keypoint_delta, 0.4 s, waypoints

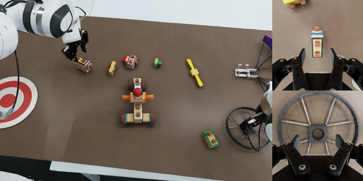R 451 816 300, 0 100 0, 92 0 39, 76. L -256 757 610, 0 100 -2, -48 -2 -87, 60. Camera 859, -1 87 49, 100 1 0

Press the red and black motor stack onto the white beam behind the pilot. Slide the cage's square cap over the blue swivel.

R500500500496500498504500502 L495504499503502509498499501
